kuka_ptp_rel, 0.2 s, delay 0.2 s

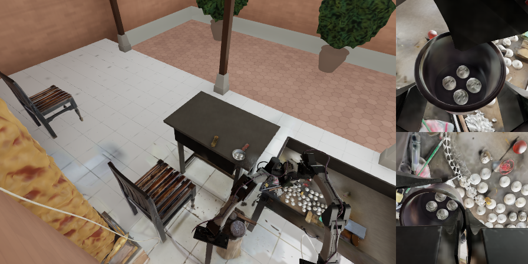R joints 20 123 120 -56 9 13, 485 -150 162, 55 4 -84, 7 -100 0, 5. L joints -30 136 104 13 48 13, 475 -111 124, 17 -96 -21, -98 -18 3, 86. Camera -433 259 1379, 66 21 -72, 30 -95 0

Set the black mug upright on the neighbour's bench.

R: PTP_REL {A1 0.02, A2 0.25, A3 0.45, A4 -0.15, A5 -0.27, A6 -0.32}
R: GRIP(0.0)
L: PTP_REL {A1 -0.01, A2 0.00, A3 0.03, A4 -0.06, A5 -0.02, A6 0.00}
L: GRIP(87.0)
